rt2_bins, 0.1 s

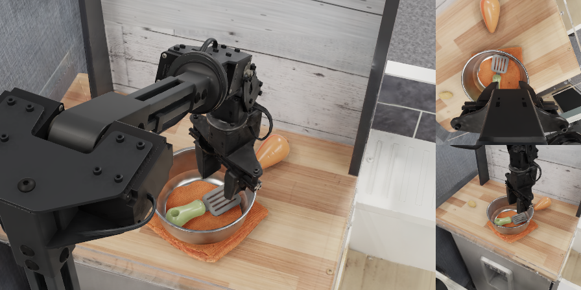R 274 -16 93, 2 3 -100, -49 -87 -3, 29. Camera -170 -163 684, 62 21 -76, 32 -95 0

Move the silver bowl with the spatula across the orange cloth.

0 129 129 129 127 130 128 108
